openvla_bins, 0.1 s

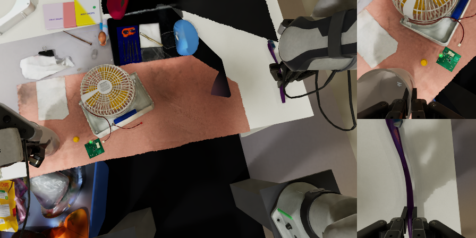R 322 -110 760, 0 41 91, 100 2 0, 10. L -363 72 646, 9 5 99, 84 52 -11, 7. Camera 756, 0 -18 -98

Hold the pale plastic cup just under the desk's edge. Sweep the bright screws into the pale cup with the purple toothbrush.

128 128 128 128 128 128 0 128 128 128 128 128 128 1
